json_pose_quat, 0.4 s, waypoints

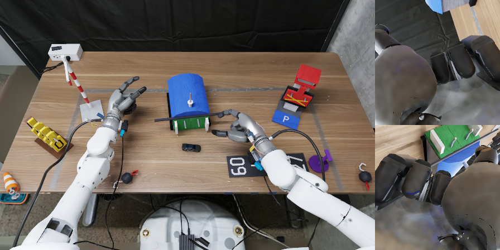R 472 -81 144, 21 70 -68, -91 40 13, 61, tips -88 -129 225, -86 -202 225, -38 -138 130, -17 -140 127, 0 -150 119. L 644 194 155, 40 -91 7, 83 34 -44, 95, tips -69 119 218, -73 232 216, -22 148 125, -2 150 121, 15 159 110. Camera 22 35 869, 53 -1 -85, -2 -100 0
{"right": {"position": [0.472, -0.081, 0.144], "rotation": [0.297, -0.482, 0.781, 0.264], "gripper": 0.061, "thumb": [-0.088, -0.129, 0.225], "index": [-0.086, -0.202, 0.225], "middle": [-0.038, -0.138, 0.130], "ring": [-0.017, -0.140, 0.127], "little": [0.000, -0.150, 0.119]}, "left": {"position": [0.644, 0.194, 0.155], "rotation": [0.509, 0.233, 0.640, -0.527], "gripper": 0.095, "thumb": [-0.069, 0.119, 0.218], "index": [-0.073, 0.232, 0.216], "middle": [-0.022, 0.148, 0.125], "ring": [-0.002, 0.150, 0.121], "little": [0.015, 0.159, 0.110]}}

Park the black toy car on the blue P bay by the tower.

{"right": {"position": [0.441, -0.018, 0.091], "rotation": [0.178, -0.571, 0.789, 0.139], "gripper": 0.054, "thumb": [-0.087, -0.131, 0.225], "index": [-0.084, -0.198, 0.225]}}
